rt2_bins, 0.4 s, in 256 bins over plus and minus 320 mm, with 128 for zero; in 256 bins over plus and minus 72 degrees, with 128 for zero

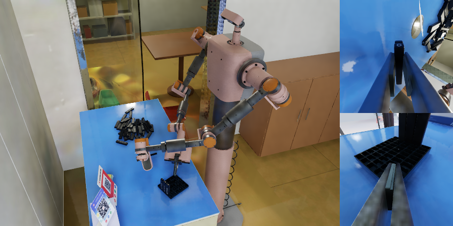R 444 264 26, 46 80 -40, 87 -50 0, 0. L 548 95 36, -27 -69 -67, 4 -71 71, 9. Camera 825 1243 1141, -28 -78 -56, -94 34 0

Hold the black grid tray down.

0 128 128 128 128 128 128 255 129 129 124 127 128 128 255
